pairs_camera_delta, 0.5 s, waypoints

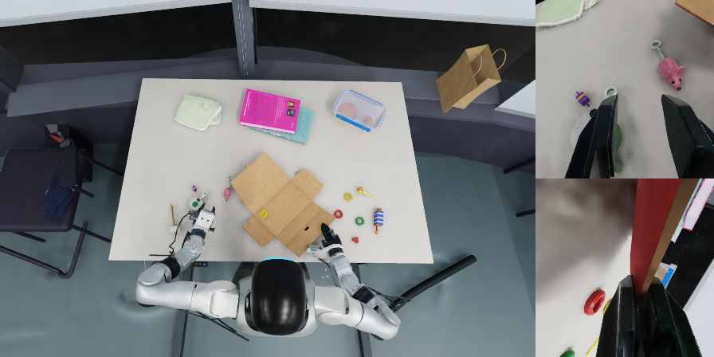R 206 174 1033, -20 -66 72, -33 -65 -69, 2. L -214 104 1018, 15 -72 68, 90 38 20, 29. Camera 1079, 1 -33 -94

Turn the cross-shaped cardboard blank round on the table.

R: position x=-21 y=+16 z=-11 rotation rx=+0.6 ry=+4.4 rz=+10.2 grip=-2 | L: position x=-6 y=+2 z=+1 rotation rx=-8.3 ry=+4.8 rz=-20.9 grip=+1
